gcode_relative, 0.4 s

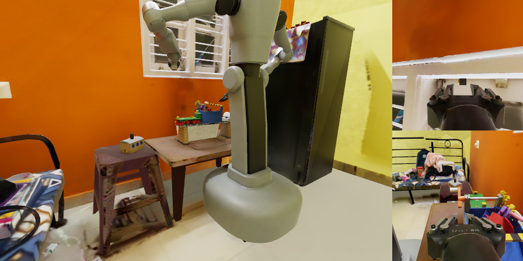R 286 -49 326, 4 91 -42, 100 -5 -1, 20. L 631 178 577, 87 -42 -25, 43 90 0, 39. Camera -814 885 450, 81 -53 -25, -54 -84 1

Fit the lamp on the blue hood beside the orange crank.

T1 G91 G1 X0.0 Y0.0 Z0.0 A0.0 B0.0 C0.0 S20.4
T2 G91 G1 X7.7 Y-4.8 Z-2.4 A0.0 B0.0 C0.0 S37.7
